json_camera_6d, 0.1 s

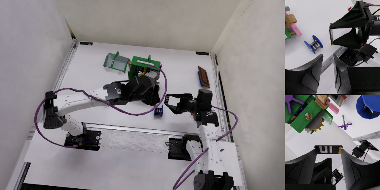R 144 26 799, -58 -29 76, -15 96 25, 54. L 73 19 753, 72 -8 69, 66 37 -65, 25. Camera 922, 2 -47 -88
{"right": {"position": [0.144, 0.026, 0.799], "rotation": [0.798, -0.034, 0.602, -0.149, 0.956, 0.251], "gripper": 0.054}, "left": {"position": [0.073, 0.019, 0.753], "rotation": [0.200, -0.927, -0.316, 0.664, 0.365, -0.652], "gripper": 0.025}}

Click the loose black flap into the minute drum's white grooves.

{"right": {"position": [0.131, 0.016, 0.793], "rotation": [0.732, -0.067, 0.678, -0.195, 0.933, 0.303], "gripper": 0.013}, "left": {"position": [0.074, 0.018, 0.751], "rotation": [0.200, -0.927, -0.318, 0.659, 0.367, -0.657], "gripper": 0.025}}
